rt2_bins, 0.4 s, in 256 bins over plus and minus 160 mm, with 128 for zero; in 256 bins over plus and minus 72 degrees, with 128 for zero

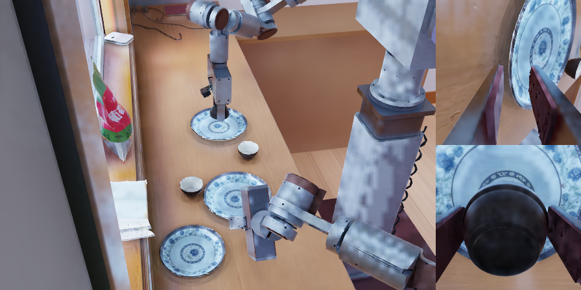R 425 -235 66, 0 0 -100, 1 -100 0, 59. L 432 193 45, 0 -73 -68, 0 -68 73, 18. Camera 633 935 867, -14 -77 -62, -98 17 0

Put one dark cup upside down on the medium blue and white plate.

0 130 126 115 128 128 128 133 130 122 122 128 128 128 205
